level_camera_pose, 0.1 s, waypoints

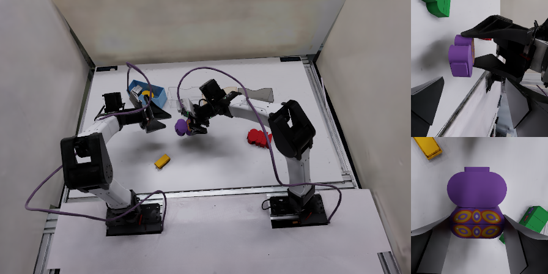R -79 833 512, -80 60 -8, -19 -12 97, 63. L -177 777 506, 85 35 40, 40 -91 -6, 84. Camera 936, -2 88 48, 100 2 0
R480708378420560492481488597063 L456694376585535540540409494084

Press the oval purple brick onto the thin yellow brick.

R480703379417555493482486597047 L456694376585535539541409494085
